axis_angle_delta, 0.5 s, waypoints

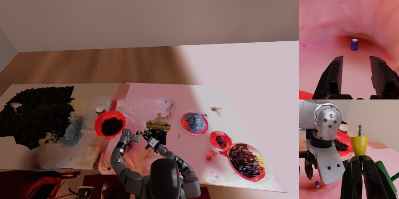R 313 116 193, 62 79 -1, 76 -59 29, 4. L 316 233 42, -1 0 -100, -100 6 1, 33. Camera -116 58 1077, 65 3 -76, 6 -100 1

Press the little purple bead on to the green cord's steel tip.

right position: 0.0 0.0 0.0; rotation: 0.18 -0.97 0.15 0.1; gripper: 0.0
left position: 0.0 -0.3 -3.1; rotation: -0.07 -0.01 -1.00 0.5; gripper: 3.4
